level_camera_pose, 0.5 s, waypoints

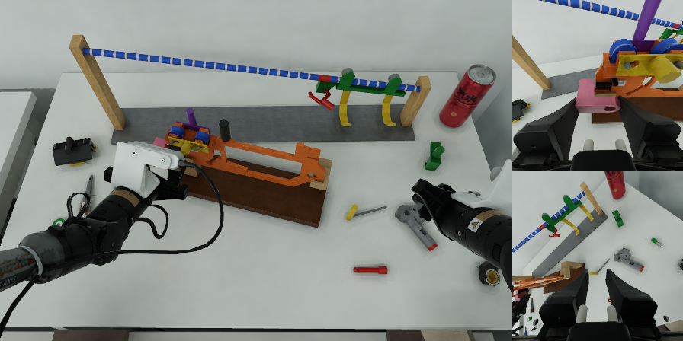R 256 531 248, -9 75 66, 77 47 -43, 26. L -176 591 359, 23 48 84, 96 1 -27, 60. Camera 705, -1 87 50, 100 1 0
R564633312491575566577547457026 L456648340523548584596501473060

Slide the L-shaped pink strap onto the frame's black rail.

R564632312491574566577548457026 L457648339523548584596501473048
